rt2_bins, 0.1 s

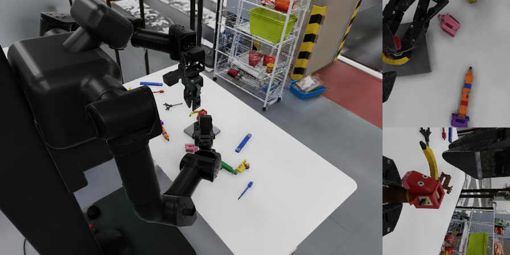R 459 19 63, 59 77 -26, 79 -61 -1, 22. L 422 54 151, 1 -1 -100, 1 100 -1, 26. Camera -163 -689 924, 45 57 -69, 79 -61 1

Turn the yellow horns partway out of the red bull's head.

0 128 128 128 128 128 128 255 128 128 128 128 128 128 183
